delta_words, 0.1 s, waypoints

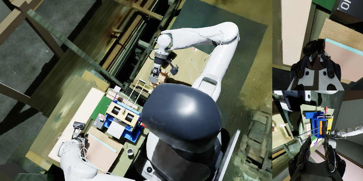R 107 1052 401, -21 64 -74, -30 -77 -57, 43. L -343 1259 79, 7 93 36, 99 0 -17, 0. Camera 1337, 0 95 31, 100 0 0

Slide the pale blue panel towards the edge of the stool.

R left 1 tipaway 0 open 1 L right 38 near 3 tipaway 0
